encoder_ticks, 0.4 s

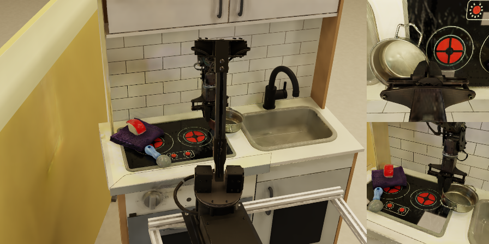R joints -12 22 11 0 58 -14, 335 -73 51, -3 1 -100, -2 100 1, 6. Camera -769 246 784, 82 -18 -55, -22 -98 0
1912,2295,2169,2047,2709,1893,6

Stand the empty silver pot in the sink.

1912,2279,2169,2047,2704,1893,0
